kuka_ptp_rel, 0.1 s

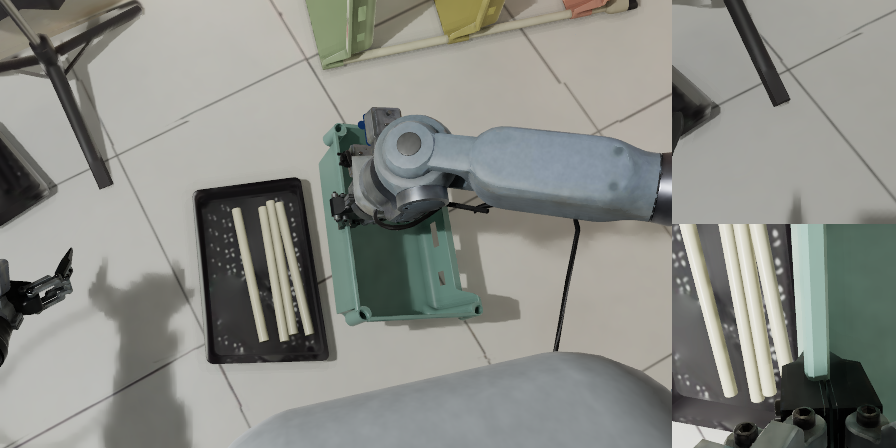R joints -8 50 -57 101 140 -19 57, 387 -43 202, 6 27 -96, -9 -96 -27, 2. L joints 95 -58 -52 -105 -23 22 27, 427 386 272, 80 -22 -55, -26 -96 0, 101. Camera 103 26 1204, 28 -6 -96, -21 -98 0

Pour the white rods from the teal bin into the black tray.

R: PTP_REL {A1 -0.24, A2 3.87, A3 -1.95, A4 -4.32, A5 -0.61, A6 1.10, A7 3.43}
R: GRIP(0.0)
